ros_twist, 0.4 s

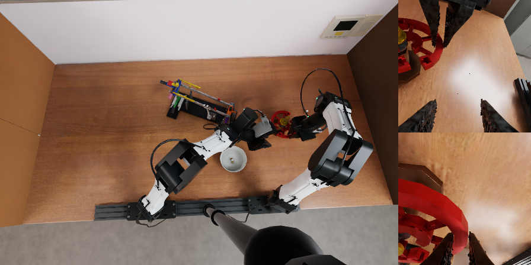R 279 -359 86, -8 27 -96, -97 -23 2, 12. L 249 -242 122, -15 -86 -48, -94 -4 35, 40. Camera 29 56 949, 31 -2 -95, -5 -100 0

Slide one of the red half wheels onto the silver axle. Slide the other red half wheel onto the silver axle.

right_twist: {linear: {x: 0.001, y: 0.001, z: 0.000}, angular: {x: 0.00, y: 0.02, z: 0.01}}
right_gripper: {position: 0.000}
left_twist: {linear: {x: 0.000, y: 0.000, z: 0.000}, angular: {x: 0.00, y: 0.00, z: 0.00}}
left_gripper: {position: 0.040}
